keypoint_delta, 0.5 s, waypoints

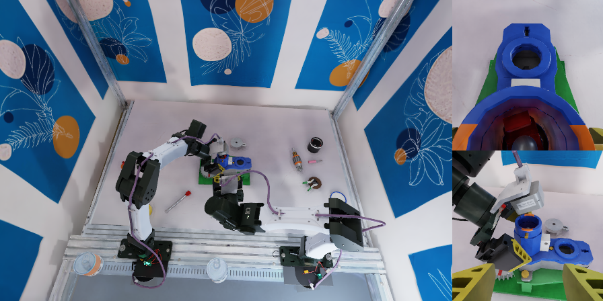R 19 770 383, -10 25 96, 99 -1 10, 47. L 4 877 523, 76 65 1, 1 0 -100, 88. Camera 991, 2 84 55, 100 -3 0

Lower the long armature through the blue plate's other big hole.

R561494545489567466499564476 L467470500499500493500502502
